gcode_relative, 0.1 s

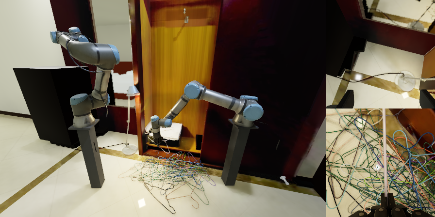R 151 57 331, 2 -10 -99, 52 -85 10, 4. L 380 710 1082, 49 0 -87, 1 -100 0, 88. Camera -946 46 1149, 93 -3 -35, -3 -100 1

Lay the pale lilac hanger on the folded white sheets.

T1 G91 G1 X23.6 Y1.6 Z15.4 A0.3 B-1.0 C-0.4 S0.0
